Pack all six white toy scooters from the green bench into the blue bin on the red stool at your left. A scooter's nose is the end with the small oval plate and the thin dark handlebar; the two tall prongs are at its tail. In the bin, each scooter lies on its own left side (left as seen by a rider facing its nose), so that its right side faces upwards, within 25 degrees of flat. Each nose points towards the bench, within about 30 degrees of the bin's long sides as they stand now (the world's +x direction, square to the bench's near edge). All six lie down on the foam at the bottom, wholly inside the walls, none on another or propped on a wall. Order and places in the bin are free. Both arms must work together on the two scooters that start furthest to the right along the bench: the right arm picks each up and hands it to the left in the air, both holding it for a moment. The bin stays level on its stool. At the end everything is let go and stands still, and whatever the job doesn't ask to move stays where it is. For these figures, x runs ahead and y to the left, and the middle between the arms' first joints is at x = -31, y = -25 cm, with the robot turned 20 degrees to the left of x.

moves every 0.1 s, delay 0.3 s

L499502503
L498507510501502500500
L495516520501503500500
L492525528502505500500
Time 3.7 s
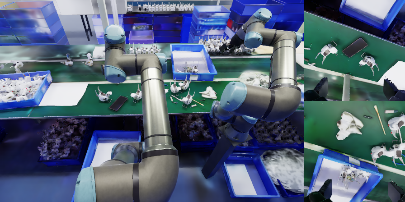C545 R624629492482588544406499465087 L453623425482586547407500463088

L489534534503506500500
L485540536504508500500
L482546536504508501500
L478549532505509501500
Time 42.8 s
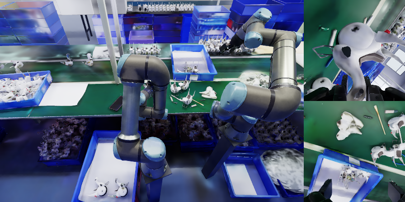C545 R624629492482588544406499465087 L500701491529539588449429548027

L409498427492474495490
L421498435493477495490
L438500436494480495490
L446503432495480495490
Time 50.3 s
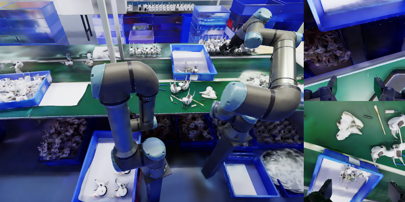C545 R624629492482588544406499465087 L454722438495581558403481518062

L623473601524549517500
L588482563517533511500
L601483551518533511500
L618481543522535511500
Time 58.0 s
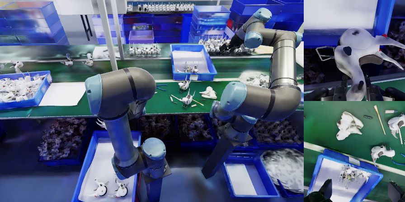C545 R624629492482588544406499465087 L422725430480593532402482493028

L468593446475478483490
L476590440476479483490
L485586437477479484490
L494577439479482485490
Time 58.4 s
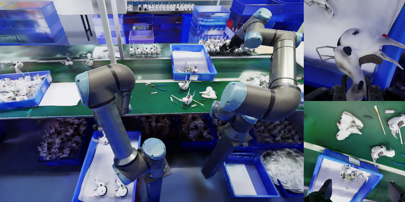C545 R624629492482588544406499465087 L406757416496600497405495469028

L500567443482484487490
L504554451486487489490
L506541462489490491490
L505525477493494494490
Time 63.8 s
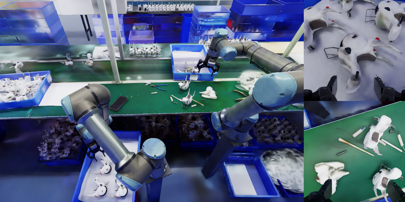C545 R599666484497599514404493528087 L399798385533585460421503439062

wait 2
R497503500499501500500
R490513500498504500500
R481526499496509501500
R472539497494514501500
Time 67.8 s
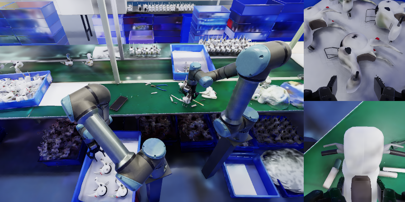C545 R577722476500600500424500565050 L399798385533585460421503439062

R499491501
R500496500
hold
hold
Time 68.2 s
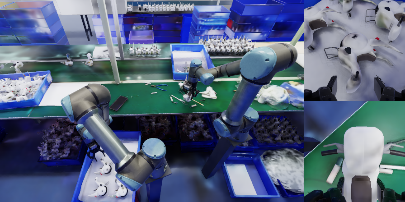C545 R577716476500600500424500565050 L399798385533585460421503439062

hold
hold
R496499501499497500490
R484493505498490500490
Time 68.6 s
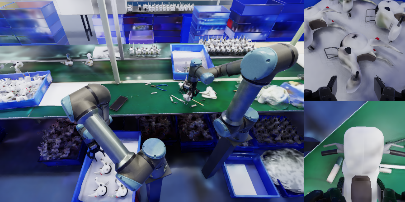C545 R577716476500600500424500565050 L399798385533585460421503439062

R467485510496480500490
R451478512494471501490
R438474511493464501490
R429471507492459501490
R425470501492457501490
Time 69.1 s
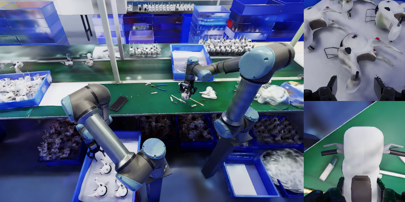C545 R570712478501600497414502551050 L399798385533585460421503439062

R425470494491457502490
R430472487492460502490
R440476484493465502490
R454482485494473501490
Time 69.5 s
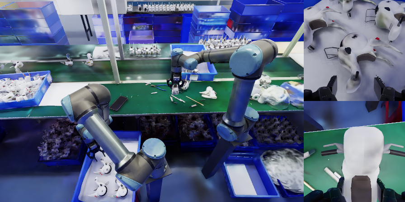C545 R544701480503599488400503502050 L399798385533585460421503439062

R471490490496483501490
R486496495498493500490
R497500498
hold
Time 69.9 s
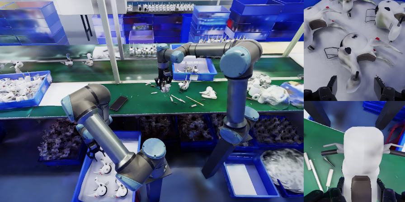C545 R524693475507598481408500461050 L399798385533585460421503439062

hold
hold
hold
L503497505503500500500
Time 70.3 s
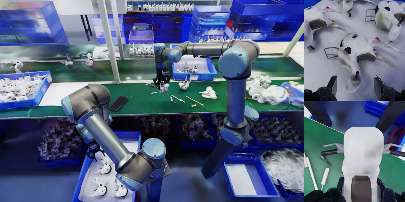C545 R522692475508598480409499458050 L399798385533585460421503439062

L510490518509501499500
L521478536519503498500
L532464554529506497500
L542449565537510498500
L551434571542513498500
L559420569546516499500
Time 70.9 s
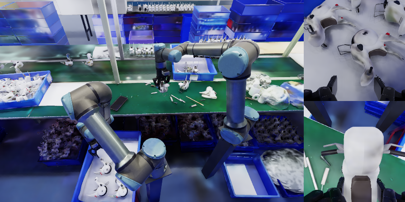C545 R522692475508598480409499458050 L404793393534590473420513442062

L565409562548519500500
L569404549546520502500
L569405534543520502500
L563416520536518502500
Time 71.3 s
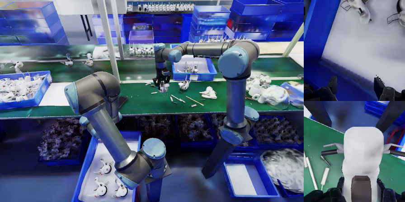C545 R522692475508598480409499458050 L423768418536591518413540472062

L551433510529514502500
L534458504518509502500
L515481501508504501500
L504496500
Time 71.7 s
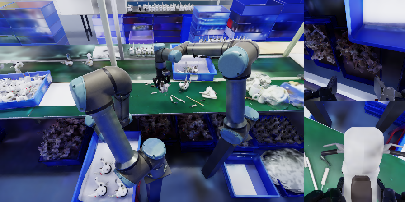C545 R522692475508598480409499458050 L447735430543573553411542516062

hold
hold
hold
L503497505502502502500
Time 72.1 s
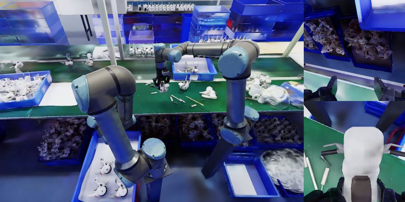C545 R522692475508598480409499458050 L453728430546567558411538525062

L511486519509508505500
L524469537518516510500
L540451553527523515500
L556437558534528518500
L573428555540532519500
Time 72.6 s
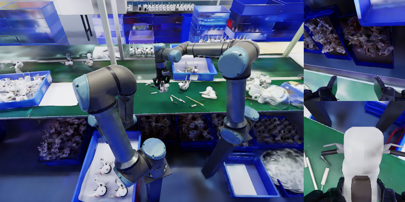C545 R522692475508598480409499458050 L456725434546565560411533533062

L585423544543535518500
L592424529543534516500
L590429514541531514500
L580440501536527510500
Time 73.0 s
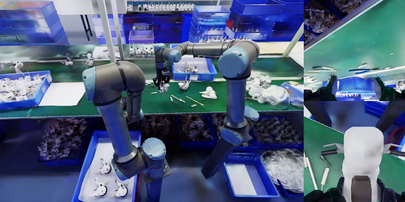C545 R522692475508598480409499458050 L478702454557548566428491569062

L563454494529521507500
L539471493518514504500
L518487497508506502500
L504496500
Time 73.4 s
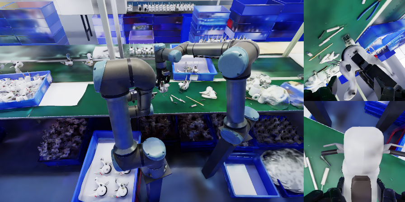C545 R522692475508598480409499458050 L509678459576526559461445574062

hold
hold
hold
L513505512501500501500
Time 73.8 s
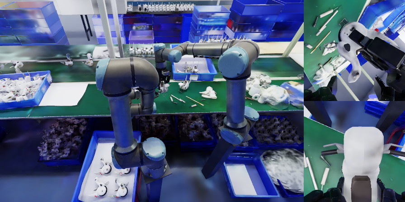C545 R522692475508598480409499458050 L516672457580522555469436570062

L540514533502499501500
L553517540503499500500
L536511525
L511503506
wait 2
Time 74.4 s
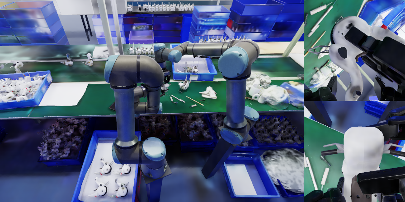C545 R522692475508598480409499458050 L529676467580521557469434568062

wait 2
L500500500500500500460
L500500500500500500460
L500500500500500500460
L500500500500500500460
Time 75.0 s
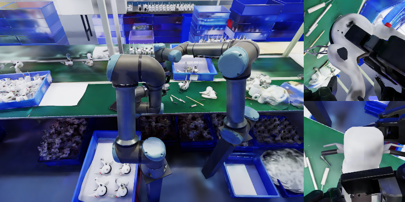C545 R522692475508598480409499458050 L530677468580521557469434568061

L500500500500500500473
L500500500500500500473
L500500500500500500473
hold
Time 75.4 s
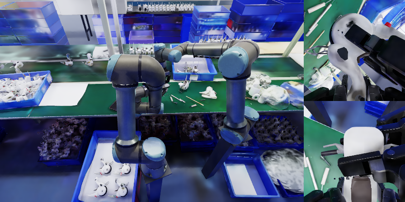C545 R522692475508598481409499458050 L530677468580521557469434568027

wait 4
R500499500500500501526
R500499500500500500526
R500499500500500500526
R500499501500500500519
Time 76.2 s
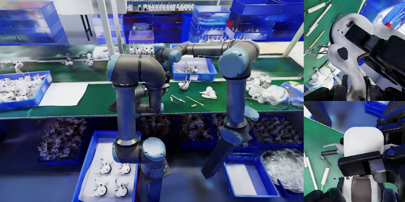C545 R522692475508598481409499458050 L530677468580521557469434568027

R499500501500500501505
hold
hold
R498483505
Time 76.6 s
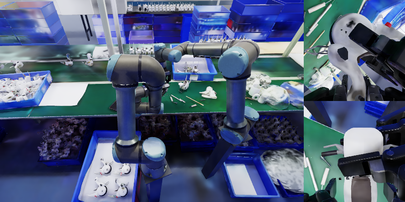C545 R522692474508598480409499458076 L530677468580521557469434568027

R494447513
R492413519
R495419515
R499457507
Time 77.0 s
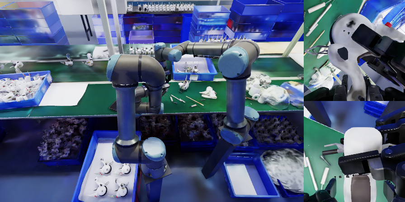C545 R521689475508598480409499458076 L530677468580521557469434568027

R500489501
hold
hold
hold
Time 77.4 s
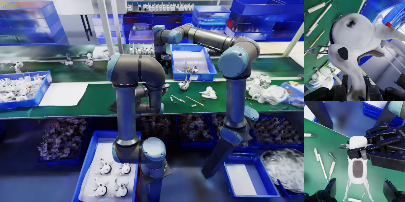C545 R519666480507598480409498458076 L530677468580521557469434568027

L492502500497498500490
L472509498490493498490
L444519493480485495490
L420529483471477491490
L405536469464470487490
L399542454461466483490
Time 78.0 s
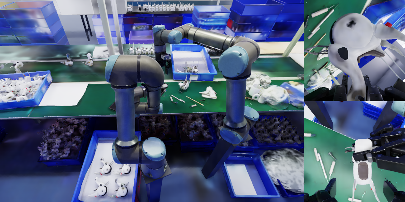C545 R519666480507598480409498458076 L524679468577524560464439571027

L403545439460463479490
L416545428463463477490
L434541423466464476490
L452536427472468478490
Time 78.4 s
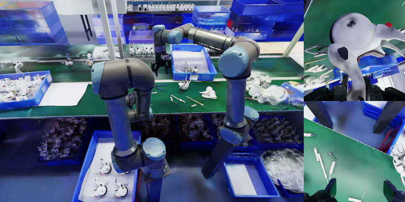C545 R519666480507598480409498458076 L490692456557542570430482569027

L469527440479475482490
L484517462487485489490
L494507483494493495490
L499502496
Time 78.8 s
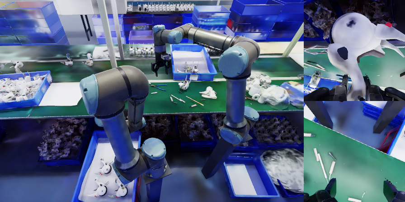C545 R519666480507598480409498458076 L466707429540558571409527530026

hold
hold
hold
hold
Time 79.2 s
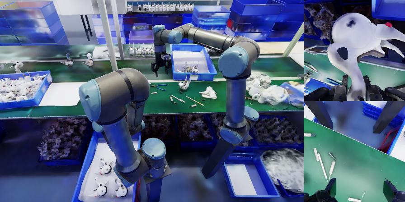C545 R519666480507598480409498458076 L463709423537561570408535518026

L498507501498499499490
L491523506492497497490
L481547513483492496490
L473572517474488496490
L469593515468485497490
L468608510465483498490
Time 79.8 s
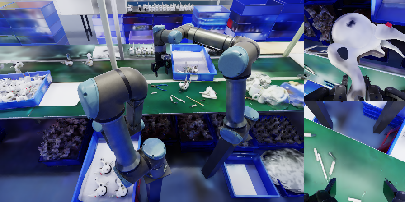C545 R519666480507598480409498458076 L461715424537565566409538514026

L469617502463481501490
L472618493463481505490
L475612485465483508490
L479601480469486510490
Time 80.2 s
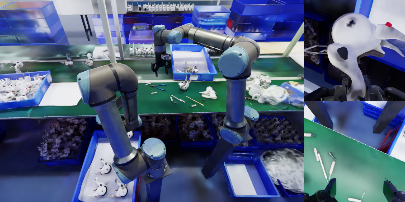C545 R519666480507598480409498458076 L450749429529586542411540480026

L483584477474488511490
L487564480481491510490
L492539486488495507490
L497517494495498503490
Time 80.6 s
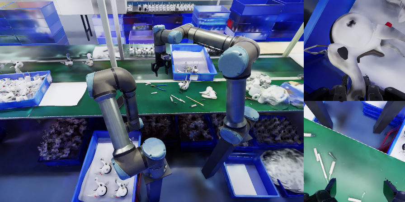C545 R519666480507598480409498458076 L441789423513599506415515449026

L499503499
hold
hold
hold
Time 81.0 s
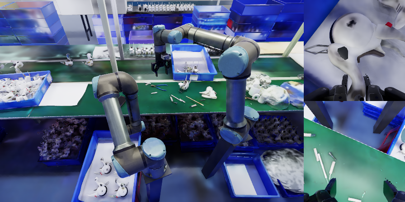C545 R519666480507598480409498458076 L438803419505600492418500442026

hold
L500506501501500501490
L500516501502500501490
L501521499502500502490
L501514499
L501505499
hold
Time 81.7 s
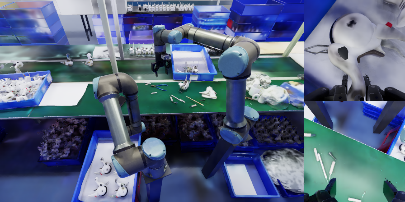C545 R519666480507598480409498458076 L438806419505600494418500442026

hold
hold
L501501499500500500535
L500500499500500500535
L500500500500500500535
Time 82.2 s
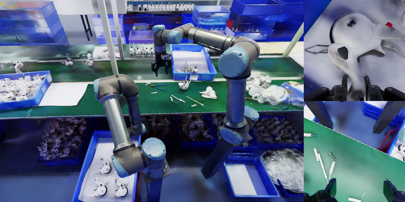C545 R519666480507598480409498458076 L439808419504600495418500442026

L500500500500500500525
L500493501500500500512
L499487501
L499483501
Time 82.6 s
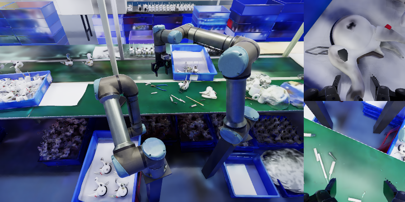C545 R519666480507598480409498458076 L439808418504600494418500442056

L499484501
L499483501
L499483501
L499485501
